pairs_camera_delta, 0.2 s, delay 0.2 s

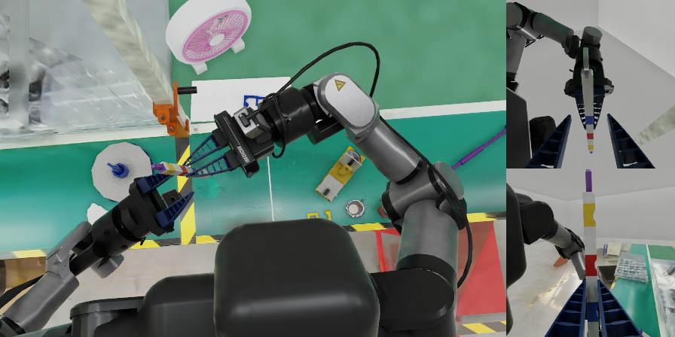R -108 1 734, -86 49 -13, -50 -85 14, 14. L -136 30 812, 78 -51 -37, -50 -86 14, 47. Camera 1147, 0 -17 -99

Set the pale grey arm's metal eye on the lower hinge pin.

R: position x=+0 y=+0 z=+0 grip=-14 | L: position x=+10 y=-7 z=-5 rotation rx=+0.1 ry=-0.1 rz=+0.0 grip=-11
